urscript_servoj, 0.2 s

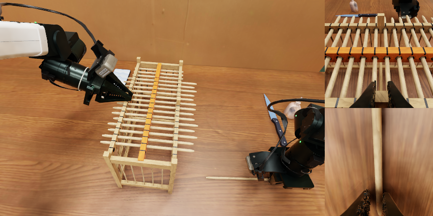R joints -20 95 45 -41 0 -113, 230 -335 13, -1 0 -100, 100 4 -1, 14. L joints -3 110 83 -62 65 89, 351 80 187, -4 -91 -42, -100 4 0, 12. Camera 23 -31 523, 66 3 -75, 7 -100 2
servoj([-0.3407, 1.6533, 0.7937, -0.7194, 0.0078, -1.9691]) # right
rq_move(217) # right
servoj([-0.0481, 1.9196, 1.4530, -1.0907, 1.1425, 1.5550]) # left
rq_move(224) # left

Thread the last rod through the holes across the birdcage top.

servoj([-0.3407, 1.6544, 0.7937, -0.7194, 0.0078, -1.9691]) # right
rq_move(218) # right
servoj([-0.0486, 1.9436, 1.4638, -1.1049, 1.1394, 1.5666]) # left
rq_move(255) # left
